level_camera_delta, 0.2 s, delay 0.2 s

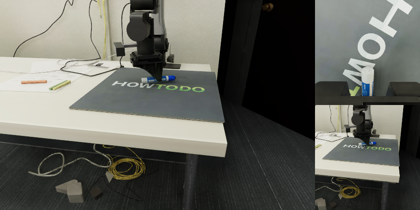R 4 230 672, 1 100 2, -27 -2 96, 16. Camera 253, 0 45 89, 100 1 0

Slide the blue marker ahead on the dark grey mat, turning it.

R498502499500501500484
